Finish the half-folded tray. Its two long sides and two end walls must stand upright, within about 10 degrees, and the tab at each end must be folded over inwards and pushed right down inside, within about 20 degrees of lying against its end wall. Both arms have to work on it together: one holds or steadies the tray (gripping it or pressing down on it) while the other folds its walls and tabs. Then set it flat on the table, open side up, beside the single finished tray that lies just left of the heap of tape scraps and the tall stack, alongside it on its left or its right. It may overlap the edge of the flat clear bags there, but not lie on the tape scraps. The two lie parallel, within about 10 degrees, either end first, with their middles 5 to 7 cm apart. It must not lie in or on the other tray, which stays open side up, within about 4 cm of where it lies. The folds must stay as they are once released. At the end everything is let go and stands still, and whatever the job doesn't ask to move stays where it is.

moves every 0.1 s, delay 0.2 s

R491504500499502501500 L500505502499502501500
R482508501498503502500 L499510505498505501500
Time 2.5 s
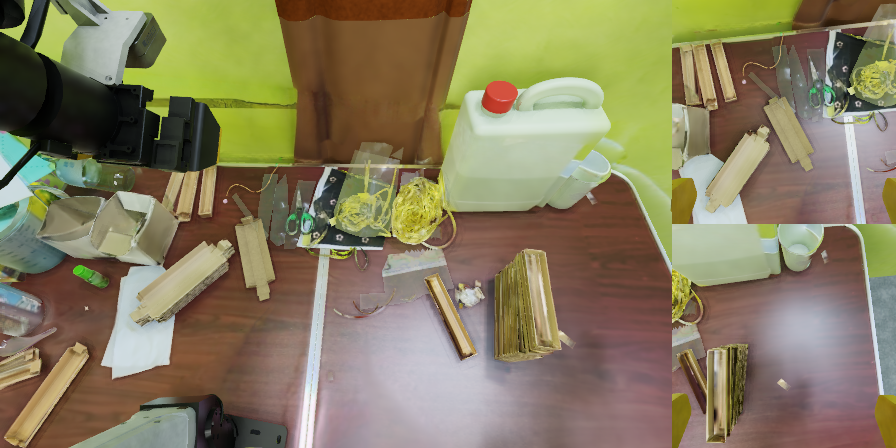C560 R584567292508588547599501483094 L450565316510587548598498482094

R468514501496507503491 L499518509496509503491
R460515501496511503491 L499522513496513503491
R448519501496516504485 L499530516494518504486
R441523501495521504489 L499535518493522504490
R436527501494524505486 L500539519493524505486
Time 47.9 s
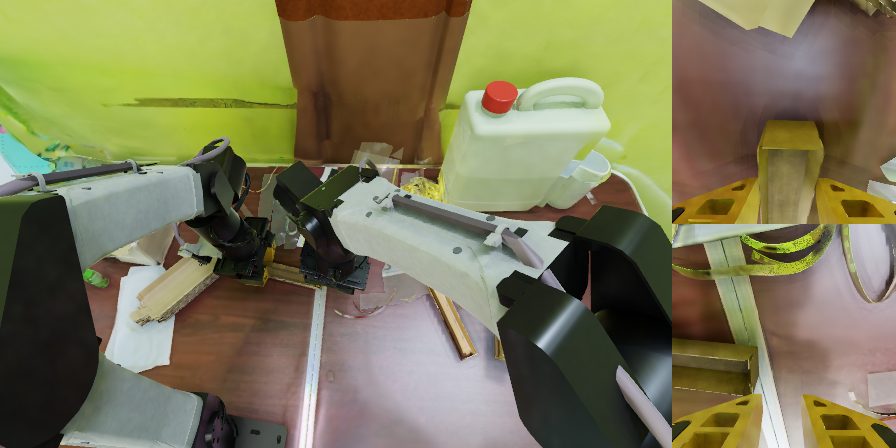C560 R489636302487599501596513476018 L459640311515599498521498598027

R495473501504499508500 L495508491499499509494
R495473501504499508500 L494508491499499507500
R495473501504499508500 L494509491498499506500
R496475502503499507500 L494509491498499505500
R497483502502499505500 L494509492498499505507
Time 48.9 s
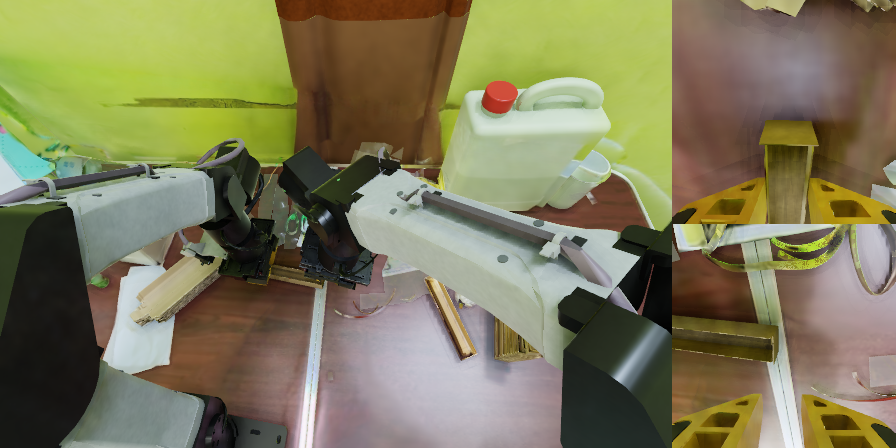C560 R488629302479598503595521478018 L459640311509600500521498598019

L495508492497499503500
L495508492497499503500
L495508492497499503500
R506491500502500499500 L495508492497499503500
R512484499503500498500 L495508492497499503500
R523471498505500497500 L499501491496503503500
R530464498506500495500 L503494490496506503500
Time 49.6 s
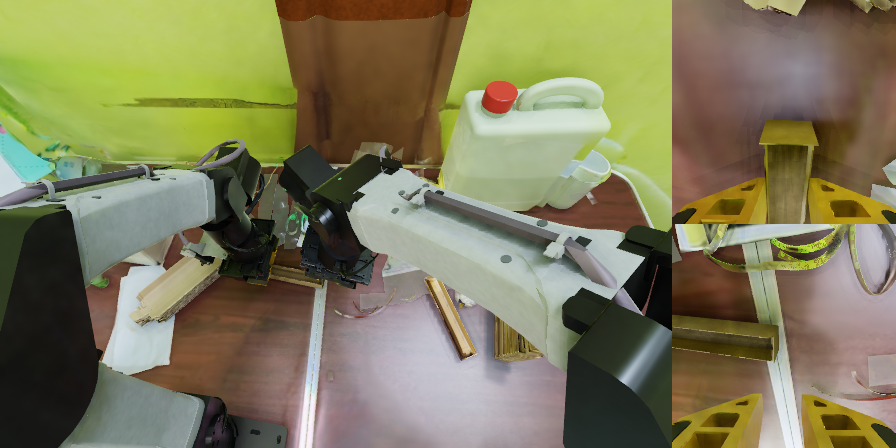C560 R489627302479598504595522478018 L459640311508600501520498598019

R547458498508500493500 L511480490497513502500
R560456498511500492500 L518467493499518500500
R570456498512500491500 L539460499504526498500
R574458498512499490500 L555459501506532496500
R574462498512498489500 L567468493503534496500
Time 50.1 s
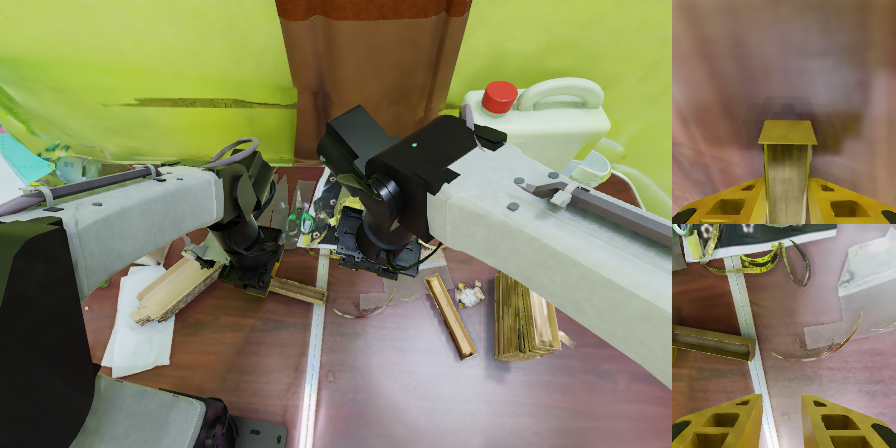C560 R508607299483598514595520478018 L464634304503600493535505594019

R575465497511497488500 L570475490502534496500
R575466495510497487500 L572483488501533496500
R575466495510496487500 L573489485499533496500
R575466496510496488500 L572497483497533497500
R574464497510495488500 L573500482497533497500
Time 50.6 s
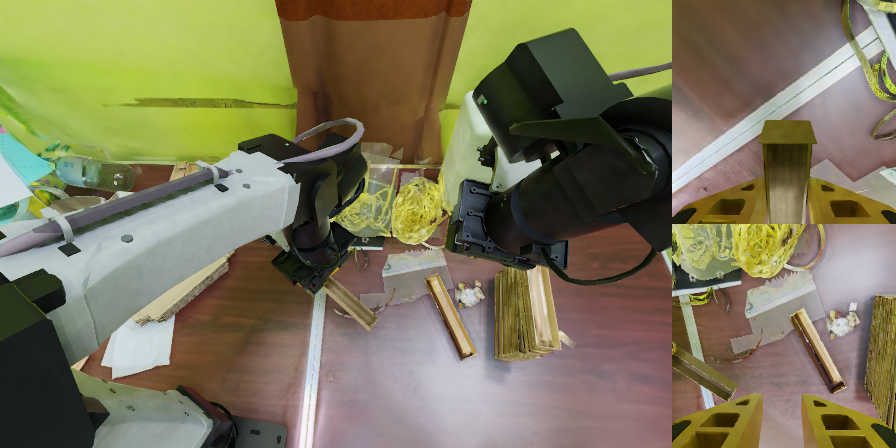C560 R539589296493595529596514477018 L492625298502600496574501567019

R573460498510494488500 L563504484497529497500
R572457500511493489500 L552508486497525497500
R560463500509492491500 L538508490497520498500
R548470500507490492500 L532507493497516497500
R532478502505490495500 L525503496497512497500
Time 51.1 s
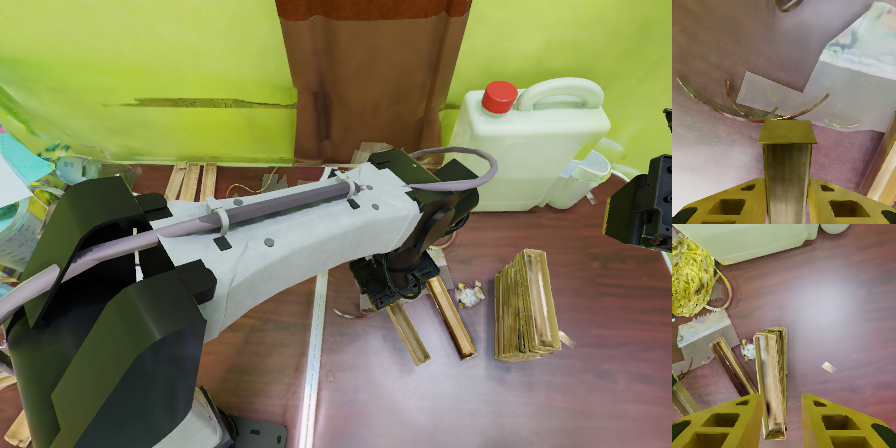C560 R572574292507591541596505474018 L514628292499600494593503537019

R524483504504491496500 L520501497497509497500
R514489506502492498500 L516500498498506496500
R509494507501494499500 L513500498498505497500
R504498508500496500500 L511500498497504497500
R501500508499497501500 L510500498497503497500
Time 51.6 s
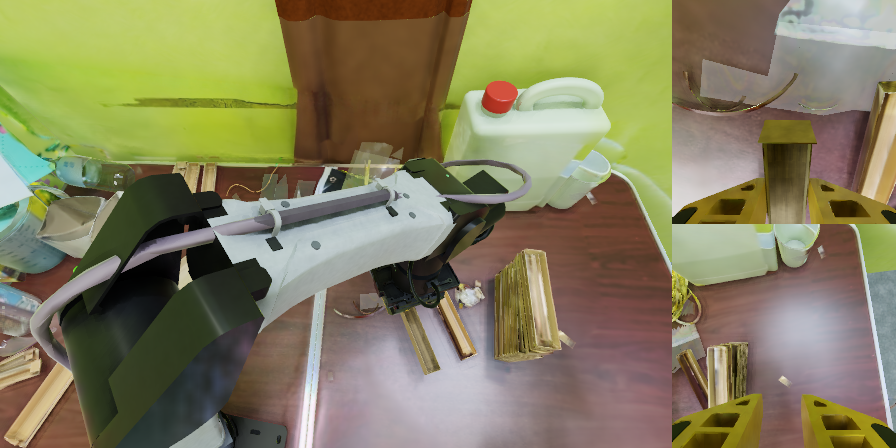C560 R583567290510587548598500481018 L518629290499600494596503529019

R501500508 L510500499497503497500
R501500508 L510500499497503497500
R501500508 L509499499498503498500
R501501508 L506499498498502498500
R501501506 L504499499
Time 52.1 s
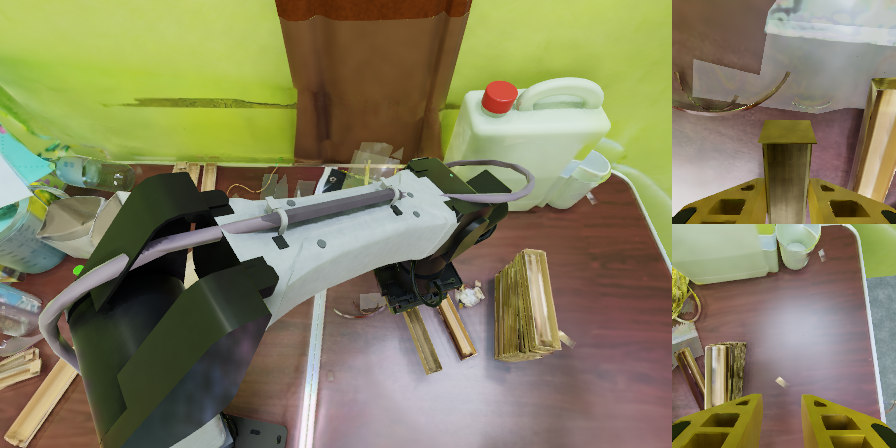C560 R583567290509587548598499483018 L519629291500600493596502527019

R500500503
hold
hold
hold
hold
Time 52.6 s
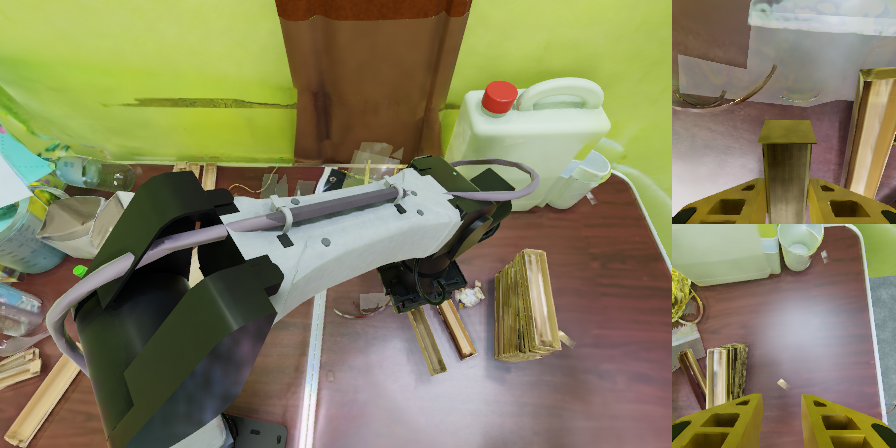C560 R583567292508588547599500483019 L520629290501600492597501525019

hold
L500508499500498500500
L500515499
L498520497500497501500
L493521493498497503500
L490520491498497504500
L491518492498498504500
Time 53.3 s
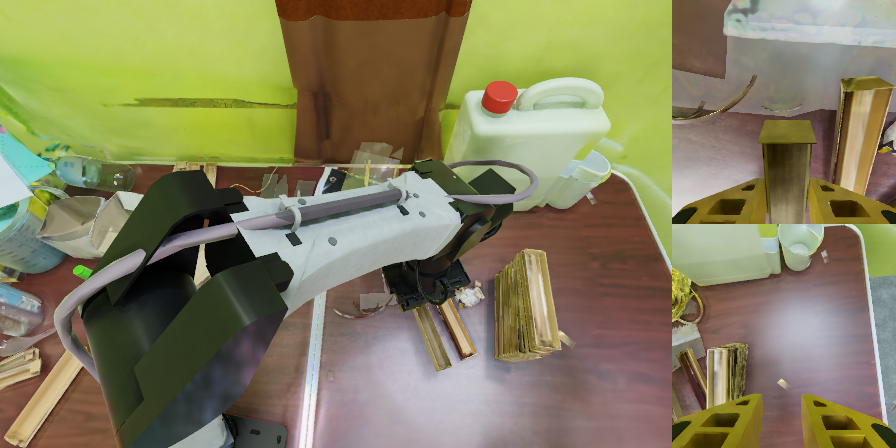C560 R583567292508588547599500483019 L522632291504600494597498526019

L491517493498498504500
L491515493498498504500
L491515493498498503500
L492516493498498503500
L491515493498498503500
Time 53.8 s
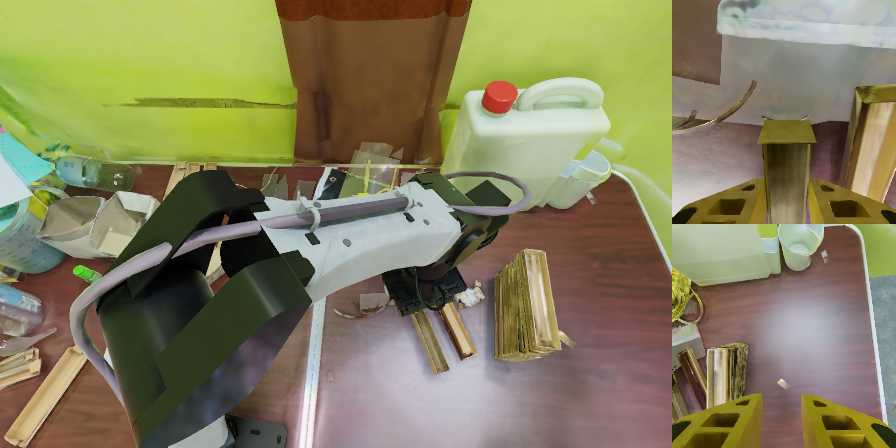C560 R583567292508588547599500483019 L523635291504600493596498527019

L490513493498498504500
L490509493498499503500
L491508493498499503500
L491508493498499503500
L491508493499499503500
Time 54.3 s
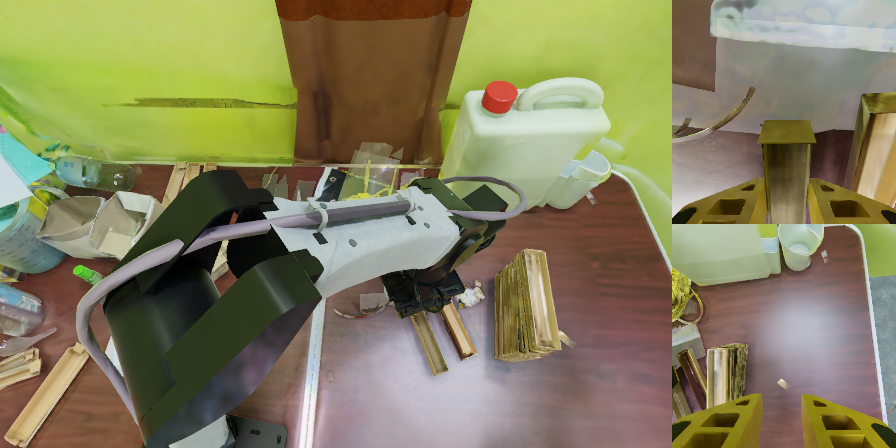C560 R583567292508588547599500483019 L522637291503600493596499527019

L494506495
L497502498
hold
hold
L499500500500499500519
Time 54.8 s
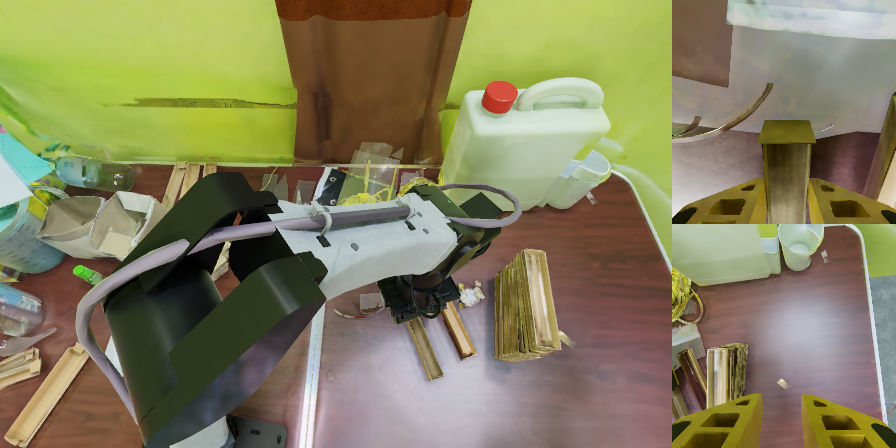C560 R583567292508588547599500483019 L521639289501600492596501527019

L499500500500499500519
L500499500500500500510
hold
hold
hold
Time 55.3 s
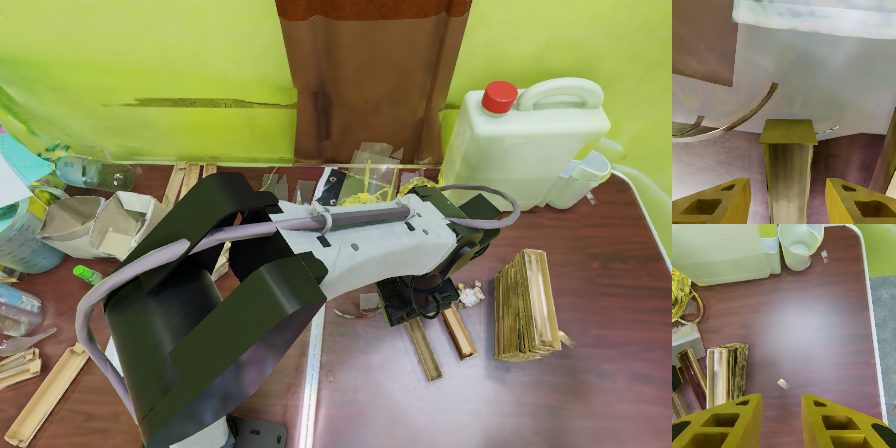C560 R583567292508588547599500483019 L520639289501600492596502528036

L502495502
L504490503
L506484504
L508478505
L509464506502500497500
L508451505502500497500
L508436505503500496500
L508424506504500493500
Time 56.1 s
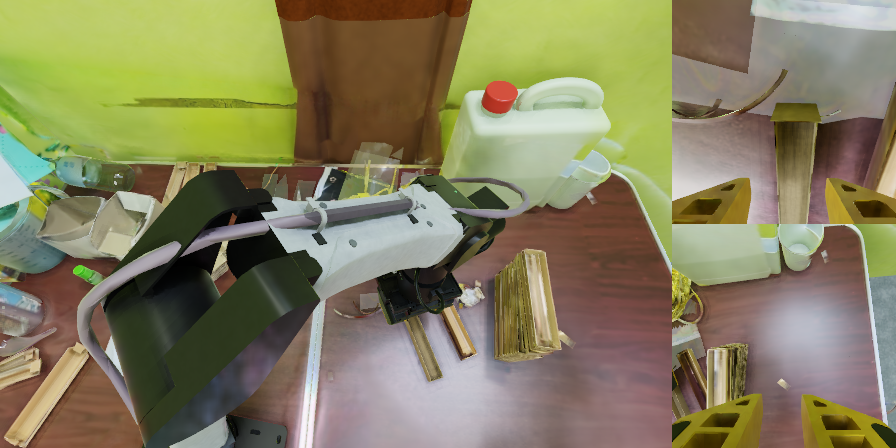C560 R583567292508588547599500483019 L519633288496599488596507528036

L509441507505500492500
L509464506505500493500
L505483504503500496500
L502489502
L502489502
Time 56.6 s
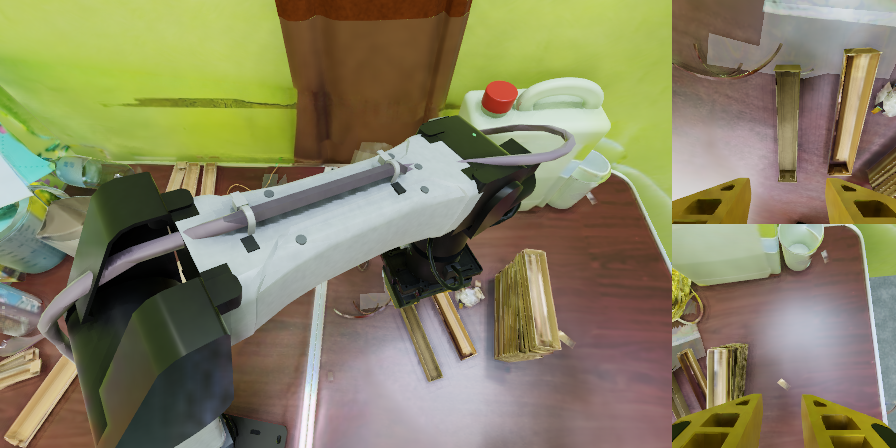C560 R583567292508588547599500483019 L521617289500600491596503528036

L502489502
L503489503
L503490503
L501493502
L500496501
hold
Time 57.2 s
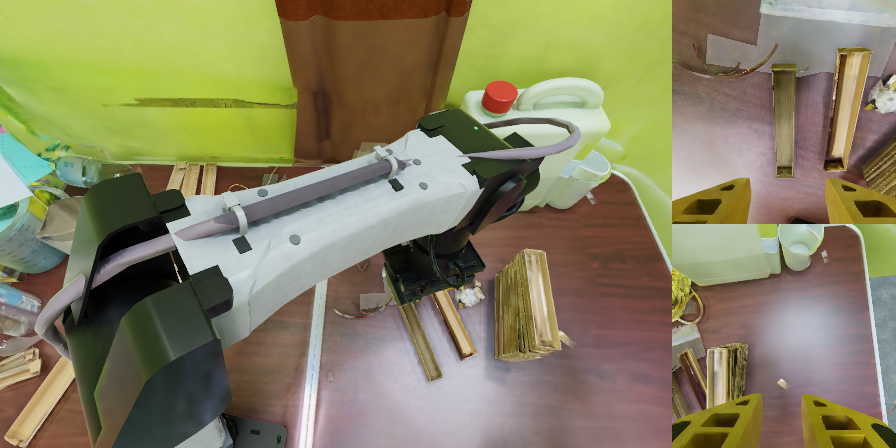C560 R583567292508588547599500483019 L522614290502600492596501528036

hold
hold
hold
hold
hold
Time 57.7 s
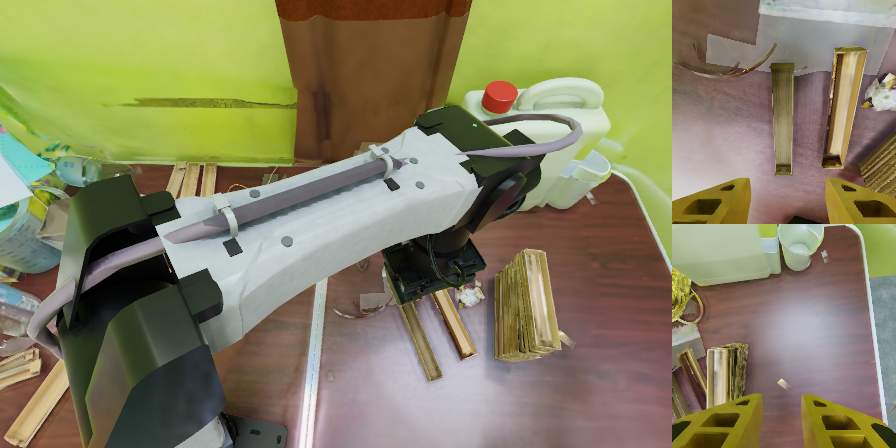C560 R583567292508588547599500483019 L522614290502600492596500528036

hold
hold
hold
hold
hold
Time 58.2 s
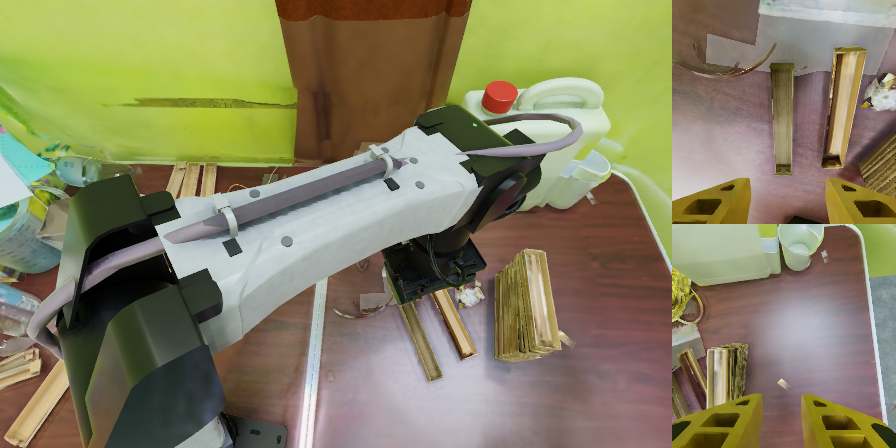C560 R583567292508588547599500483019 L522614290502600492596500528036

hold
hold
hold
hold
hold
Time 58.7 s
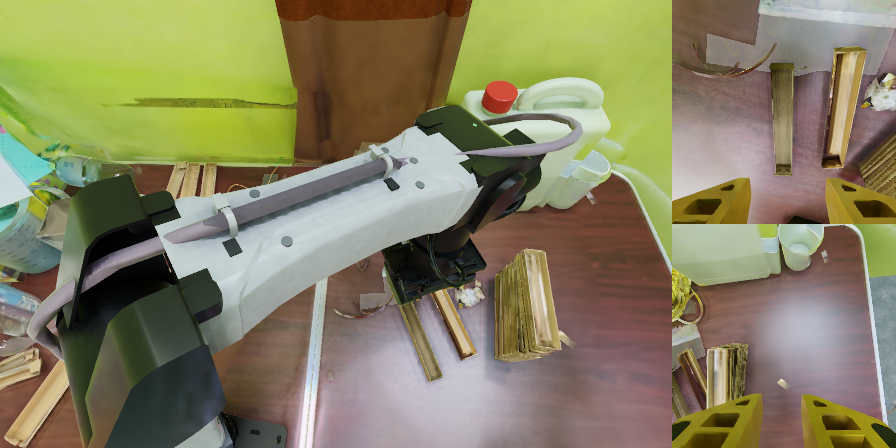C560 R583567292508588547599500483019 L522614290502600492596500528036

done
